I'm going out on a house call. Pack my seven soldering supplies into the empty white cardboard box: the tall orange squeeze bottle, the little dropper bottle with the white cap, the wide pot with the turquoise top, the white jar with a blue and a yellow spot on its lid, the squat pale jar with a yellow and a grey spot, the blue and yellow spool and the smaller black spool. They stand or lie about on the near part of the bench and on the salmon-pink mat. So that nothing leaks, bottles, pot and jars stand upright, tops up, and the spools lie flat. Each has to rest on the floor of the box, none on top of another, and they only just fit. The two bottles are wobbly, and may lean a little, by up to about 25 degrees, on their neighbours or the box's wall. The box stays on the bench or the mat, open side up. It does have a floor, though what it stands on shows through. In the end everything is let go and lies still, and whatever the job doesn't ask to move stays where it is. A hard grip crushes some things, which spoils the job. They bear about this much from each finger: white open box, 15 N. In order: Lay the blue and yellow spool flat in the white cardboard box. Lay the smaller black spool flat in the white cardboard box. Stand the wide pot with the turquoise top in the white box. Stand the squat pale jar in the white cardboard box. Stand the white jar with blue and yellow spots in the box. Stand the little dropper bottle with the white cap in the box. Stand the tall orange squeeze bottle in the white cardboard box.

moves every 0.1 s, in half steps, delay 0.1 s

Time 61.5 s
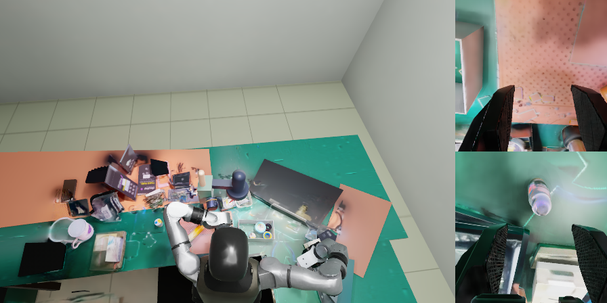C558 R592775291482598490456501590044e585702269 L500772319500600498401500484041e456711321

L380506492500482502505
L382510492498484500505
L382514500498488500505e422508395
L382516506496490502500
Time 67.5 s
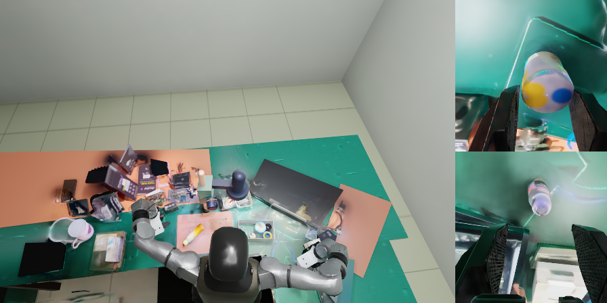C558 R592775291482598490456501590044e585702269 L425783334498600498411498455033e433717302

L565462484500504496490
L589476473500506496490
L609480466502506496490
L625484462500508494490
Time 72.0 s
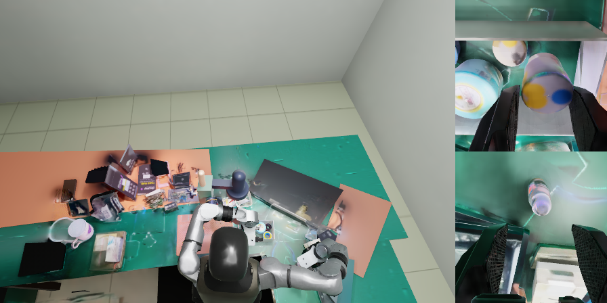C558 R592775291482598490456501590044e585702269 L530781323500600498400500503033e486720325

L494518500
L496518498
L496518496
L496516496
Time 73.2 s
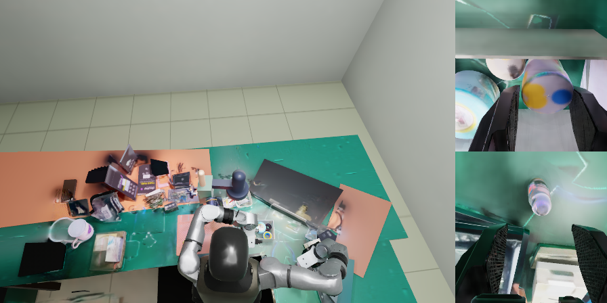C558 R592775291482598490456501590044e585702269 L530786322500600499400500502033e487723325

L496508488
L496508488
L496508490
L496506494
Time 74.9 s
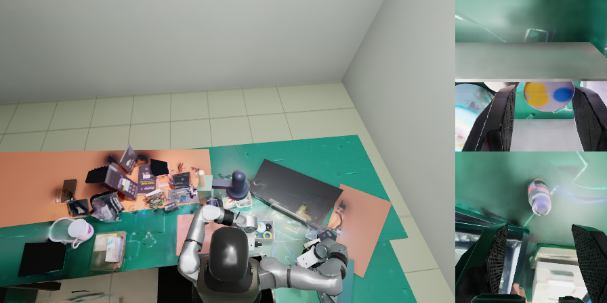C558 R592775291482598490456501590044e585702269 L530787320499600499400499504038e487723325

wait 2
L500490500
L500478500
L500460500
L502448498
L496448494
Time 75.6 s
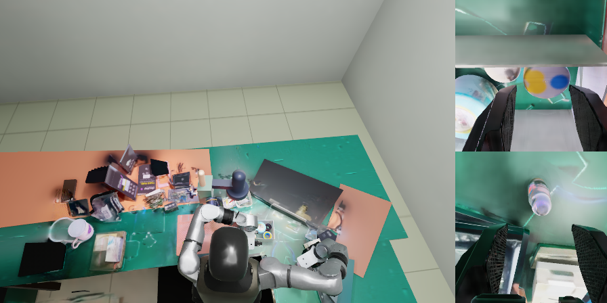C558 R592775291482598490456501590044e585702269 L529783321499600500400499504038e486721325

L492450492498504498500
L466456491500512498500
L446460490502522496500
L419474485506530496504
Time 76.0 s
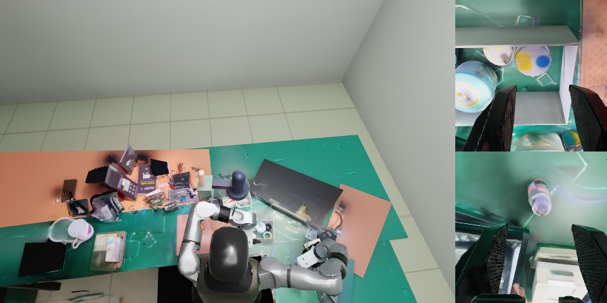C558 R592775291482598490456501590044e585702269 L525775321500600500400500506038e481715325

L407488481508536496500
L395498480508540496505
L389502480508542498500
L385502478508542498500
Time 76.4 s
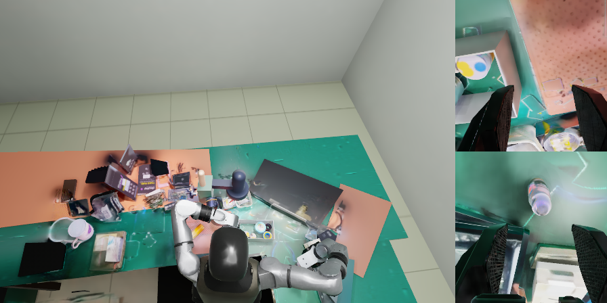C558 R592775291482598490456501590044e585702269 L508772321503600505403502523042e463711324

L385504478508542500500
L387506476506544500506e389506424
L385506478506544500506e397510407
L387506482508544498505
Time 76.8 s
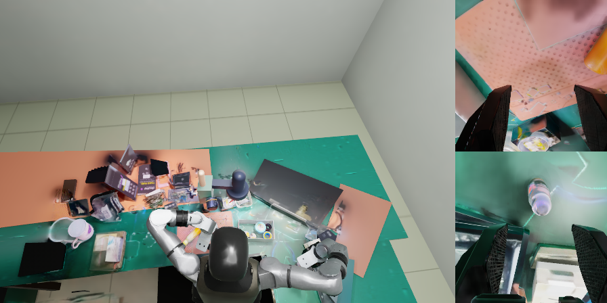C558 R592775291482598490456501590044e585702269 L490772319507599509409502540045e445709315

L391504486510544500500
L411512483506540502500
L426516486504532502500
L450536490502526502500
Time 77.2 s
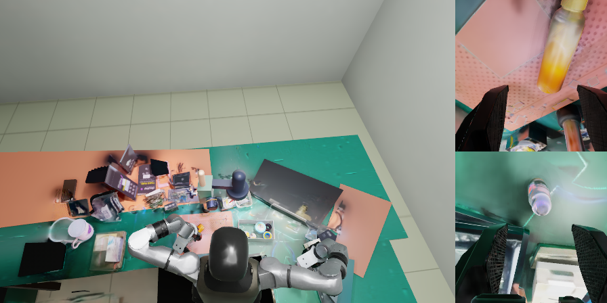C558 R592775291482598490456501590044e585702269 L470773317513598513421502561050e431709295

L460552495504522502500
L476550497502516500500
L482538497504510500500
L492520498
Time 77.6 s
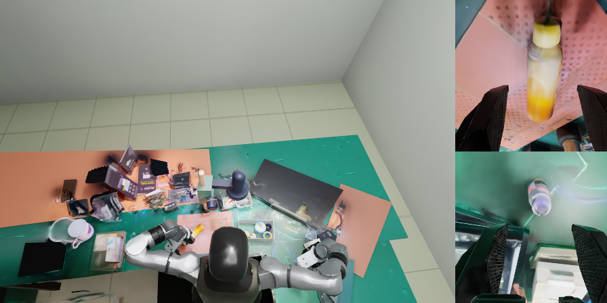C558 R592775291482598490456501590044e585702269 L463780316514598513428500570050e430710290

L496512494
L500506492
L500504490
L500504490
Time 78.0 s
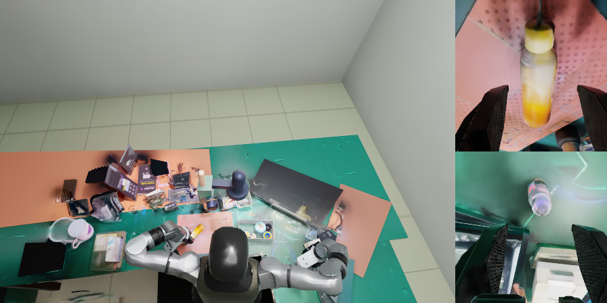C558 R592775291482598490456501590044e585702269 L462782317514598515429499571050e430710290

L500504490
L500504492
L500502494
hold
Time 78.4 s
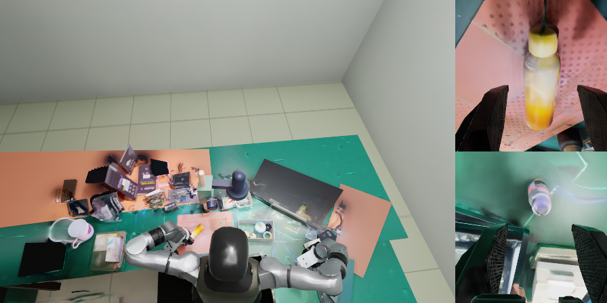C558 R592775291482598490456501590044e585702269 L462782316514598514429500571050e430710290

hold
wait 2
R496506498
R492512498
R490518496
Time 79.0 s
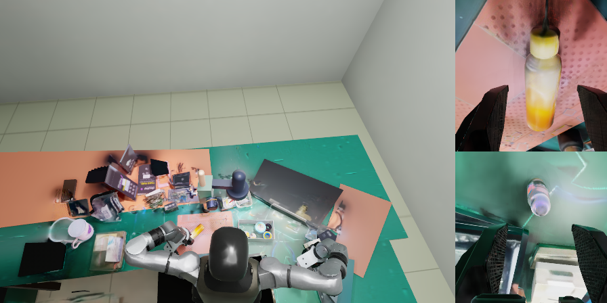C558 R592775291482598490456501590044e585702269 L462782315514598514429500571050e430710290

R492518494
R492516496
R492514496
R494514496
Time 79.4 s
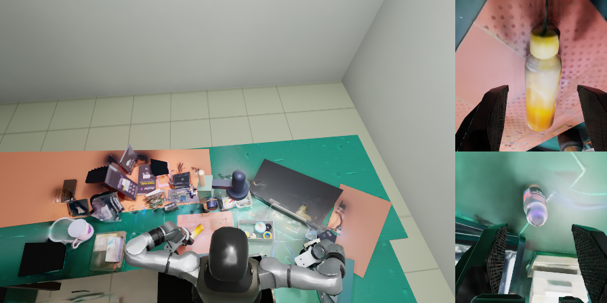C558 R590778291482598491456500590044e585702270 L462782315514598514429500571050e430710290

R496514496
R496514494
R498512494
R498512496
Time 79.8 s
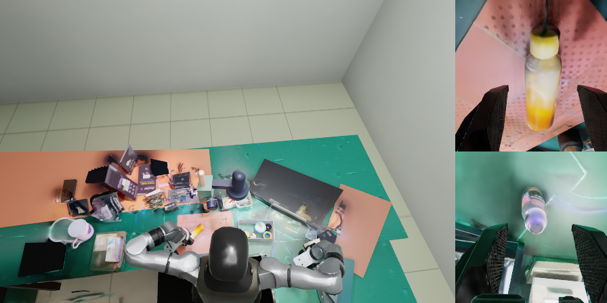C558 R589780291482598491456500590044e585703270 L462782315514598514429500571050e430710290

R498512496
R498512496
R498512494
R496512494
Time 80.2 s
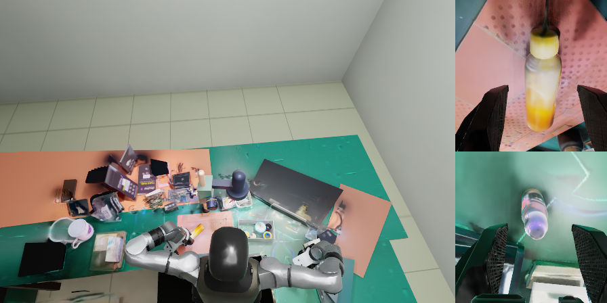C558 R589781291482598491456500590044e585703271 L462782315514598514429500571050e430710290

R498510496
R498510496
R498510496
R500510494
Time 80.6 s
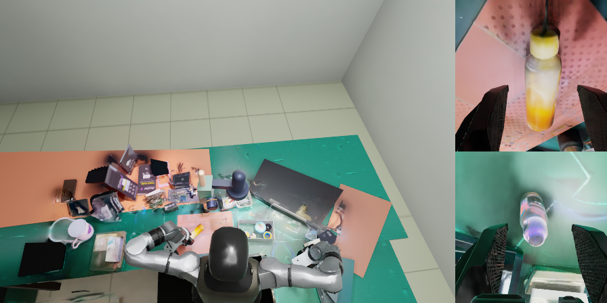C558 R588783291482598491456500590044e586704271 L462782315514598514429500571050e430710290

R498508496
R498506496
R498504496498498502469
R498502496498498502469
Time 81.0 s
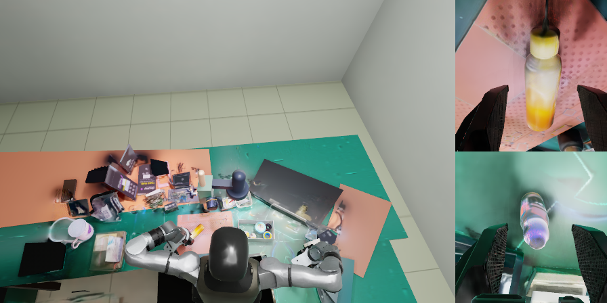C558 R588784291482598491456500590038e586704272 L462782315514598514429500571050e430710290

R500502496498498500482
R500502494498500500493
R500500496498500500493
R500500496498500500493
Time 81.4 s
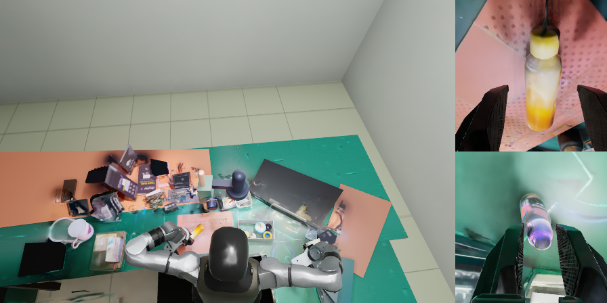C558 R588784291482598490456500590021e586704272 L462782315514598514429500571050e430710290

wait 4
R500490498
R500478498
R498452500500498500490
R494430512506496502490
R481428525506492502490
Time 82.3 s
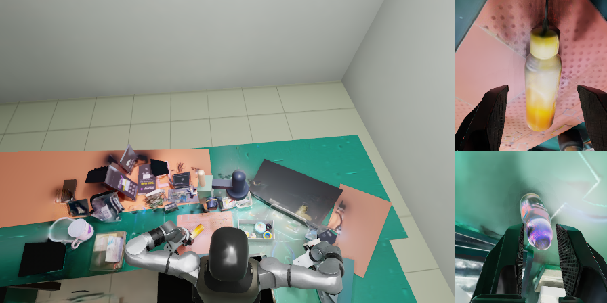C558 R589781289483598487455504589021e585703270 L462782315514598514429500571050e430710290

R467438533504490504490
R444450552506488504490
R432454562506486502490
R416470575506486502490
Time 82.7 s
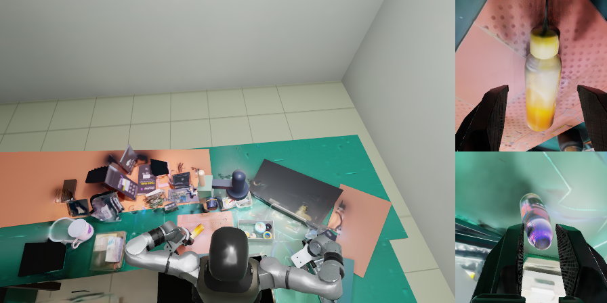C558 R583770293483598486450504586021e583700267 L462782315514598514429500571050e430710290

R405482583506484502490
R397490586506484502490
R399490585506484500490
R397490588506486500490
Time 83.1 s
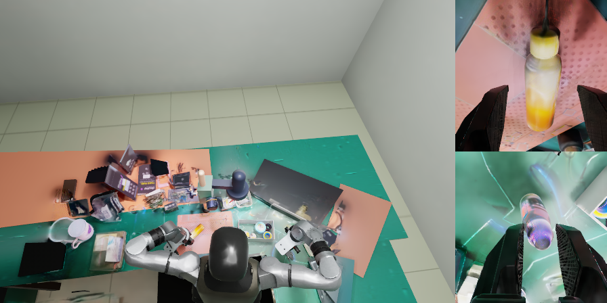C558 R569768304483597484441503581021e585703272 L462782315514598514429500571050e430710290

R399490585506486500490
R403488585506488498490
R407488585506490498490
R417490581508492498490e451540600
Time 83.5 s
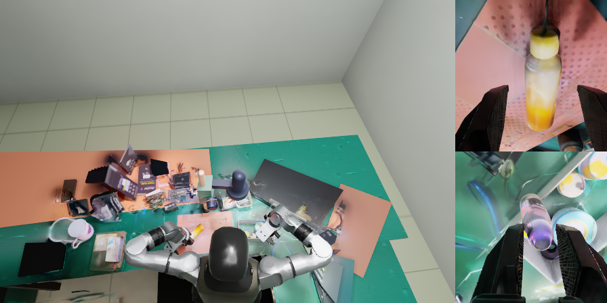C558 R548768318485597481431503572021e585715293 L462782315514598514429500571050e430710290

R428488574508494500490
R448488558508496500490
R464484547510498502490
R481486529508500502490
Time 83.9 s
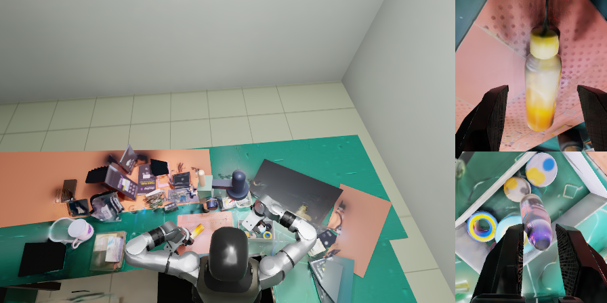C558 R537769327487597480427504568021e578720306 L462782315514598514429500571050e430710290

R489486520508500502490e492482508
R493484516508500502490e496480504
R490486512506498504490
R488488508504498506490
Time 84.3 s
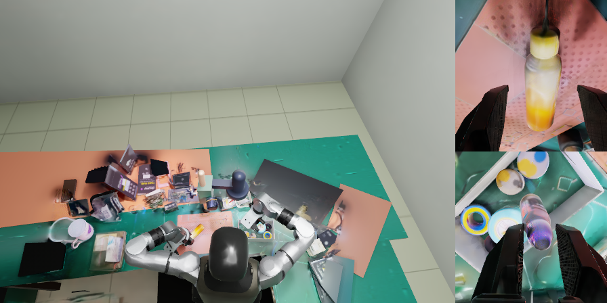C558 R536769330489598481427505568021e576719308 L462782315514598514429500571050e430710290

R488486510506500506490
R488486510506500506490
R492490506
R496494504
